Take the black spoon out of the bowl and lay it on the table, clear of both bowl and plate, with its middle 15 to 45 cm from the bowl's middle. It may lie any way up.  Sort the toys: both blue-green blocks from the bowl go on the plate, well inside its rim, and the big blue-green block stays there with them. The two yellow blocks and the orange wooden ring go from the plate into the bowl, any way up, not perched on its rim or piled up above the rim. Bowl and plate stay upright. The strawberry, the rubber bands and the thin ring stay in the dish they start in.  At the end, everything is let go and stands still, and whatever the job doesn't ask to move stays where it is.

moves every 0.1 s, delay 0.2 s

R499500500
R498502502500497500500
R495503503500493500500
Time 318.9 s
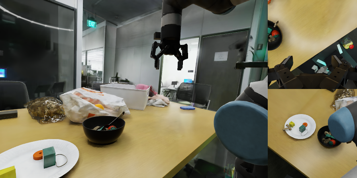C507 R534496383503600497599497514085

R492506505500488500500
R488508506499484501500
R486510509499480501500
R483512509499477501500
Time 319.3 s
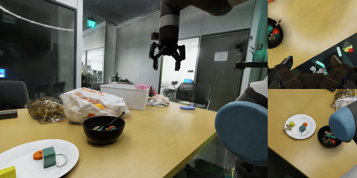C507 R531497385503600497596498526085

R481513510500475500500
R478515509500473501500
R477516510500470501500
R475519509499468501500
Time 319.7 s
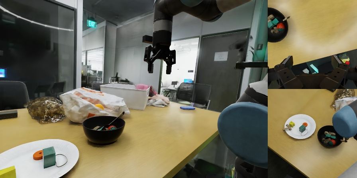C507 R524501388503600498584499554085

R474521509499466500500
R472523508499465501500
R471523507499464501500
R470525505499464501500
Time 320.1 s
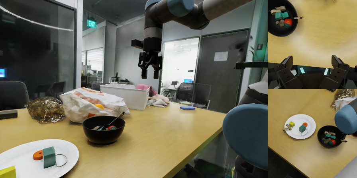C507 R514509392502600499550500587085

R470526504500463500500
R470527502500463501500
R470527501500463501500
R471528500499465501500
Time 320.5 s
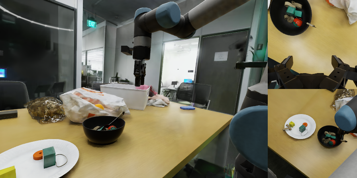C507 R504517394502600500512500599085

R472528498499465500500
R473527497499467500500
R474526495500468500500
R476525495500471501500
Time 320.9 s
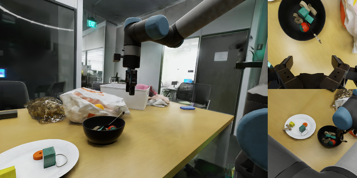C507 R494526394501600499468501595085

R479524495500472501500
R482523495500475500500
R484521494500478500500
R486518494500482500500
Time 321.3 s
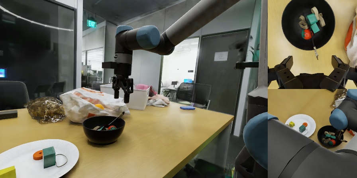C507 R486535392500600500437500578085

R489514495499485500500
R493511496499489500500
R496507497500493500500
R498504498
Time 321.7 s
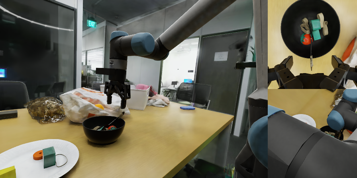C507 R481540391500600500422500563085

R500503498
R501503498
R501503498
R501503498
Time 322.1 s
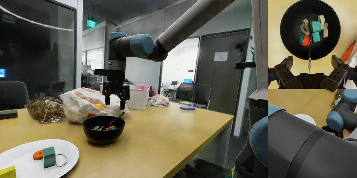C507 R481540391499600501421499562085

R501502499
hold
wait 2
R501506498499501499460
R502511497499502500460
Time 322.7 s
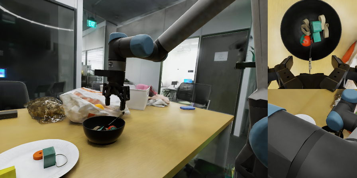C507 R481541390500600500421499562085

R502516497500503500460
R501516498500503500460
R500516499500503500472
R501515499500503500482
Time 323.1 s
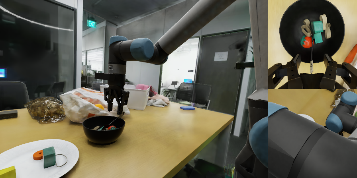C507 R481546389500600500423500564035

R501516499500503500500
R500516500500503500500
R500513500
R500510500
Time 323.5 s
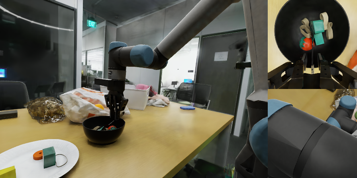C507 R481552389500600500425500567024

R500507500
R500506500
R500503500
R500502500
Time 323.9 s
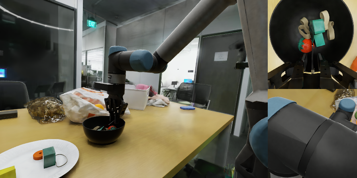C507 R481554389500600500426500567024

hold
hold
R500500500500500500476
R500499500500500500476
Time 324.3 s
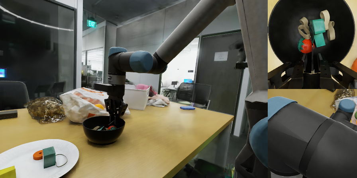C507 R481554389500600500426500567024

R500499500500500500477
R500499500500500500493
hold
hold
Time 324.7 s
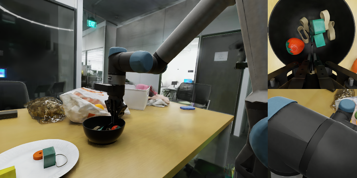C507 R482554389500600500426500567004

R500495501
R500492501
R499488501
R499487501
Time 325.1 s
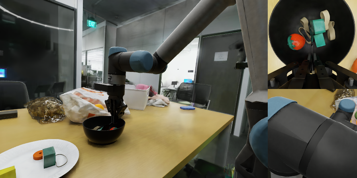C507 R482553389500600500426500567004

R499484501
R499483500
R499482501
R499482501
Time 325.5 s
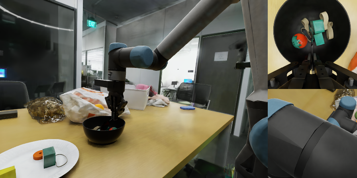C507 R482548389500600500426501567004

R499482501
R499482501
R499482501
R499482501
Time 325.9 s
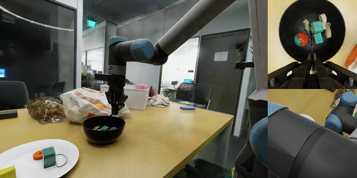C507 R482542389500600500426501567004

R499482501
R500482501
R500487501
R500493501
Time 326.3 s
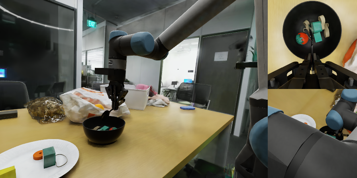C507 R482537389500600500426501567004

R499498501
R499498501
R499498501
hold
hold
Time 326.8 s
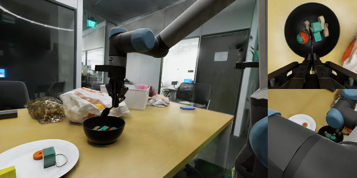C507 R481536389500600500426500567004

hold
R506501501499500500497
R524504502495500501497
R547509502489499503497
R566513498484499506497
R573516491482499510497
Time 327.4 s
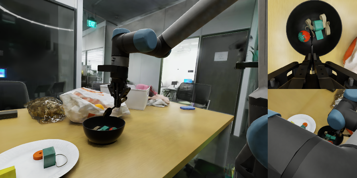C507 R489537390499600494425503567004

R571516483482500513497
R561515478484501516497
R547513476488503517497
R532511479492503515497
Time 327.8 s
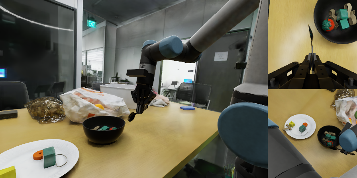C507 R516543385481594471425505565004

R519508485495502510497
R508504493497501505497
R502502497
R500501498
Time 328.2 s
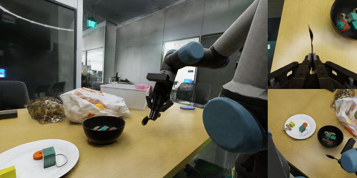C507 R522545380469589466426500567004

R500501498
R501502498
R501502498
hold
hold
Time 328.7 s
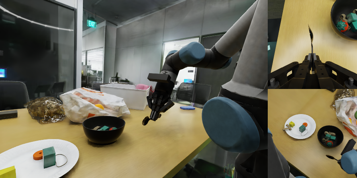C507 R523545380469589466426500567004

hold
R500506500
R500512500
R500516500
R500516499
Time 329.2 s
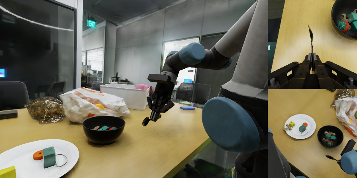C507 R523547380469589466426500567004

R500516500
R500517500
R500517500
R500517499
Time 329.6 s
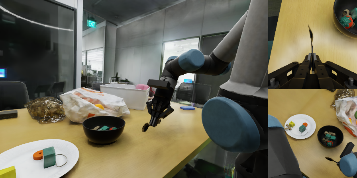C507 R523553380469589466426500567004

R500516500
R500516500
R500516500
R500517499
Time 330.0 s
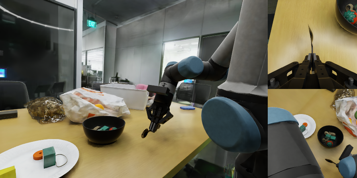C507 R523558380469589466426500567004

R500515500
R500513500
R500507500
R500503499
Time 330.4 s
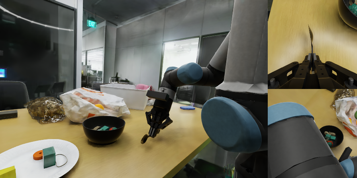C507 R523564380469589466426500567004

R500500500500500500527
R500500500500500500527
R500499500500500500527
R500498500501500500514
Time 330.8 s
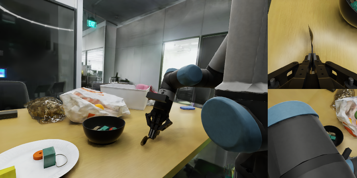C507 R523565380469589466426500567016

R500493500
R500488500
R500485500
R500485501
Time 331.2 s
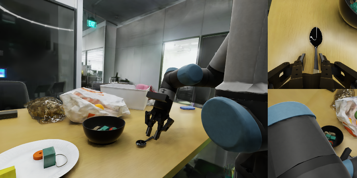C507 R523562380469589466426500567030

R499485501
R499484502
R500484502
R500484502
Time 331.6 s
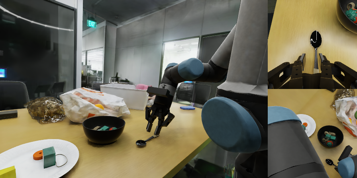C507 R522557379469589466426500567030

R500489501
R500495501
hold
hold
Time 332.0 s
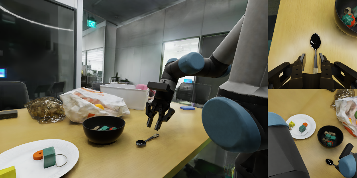C507 R523554379469589466426500567030

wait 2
R497498504501499498500
R489495510503496494500
R474492519506492490500
R457488524510489486500
R439485525514488485500
